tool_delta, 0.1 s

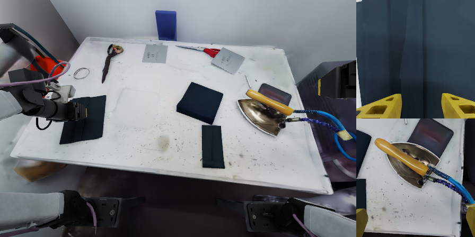R 373 253 201, 3 90 44, 100 -1 -5, 94. L -408 497 276, -5 93 37, 99 0 12, 38. Camera 552, 0 89 46, 100 1 0

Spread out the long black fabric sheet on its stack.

R500500500500500500501 L497500518499502500499
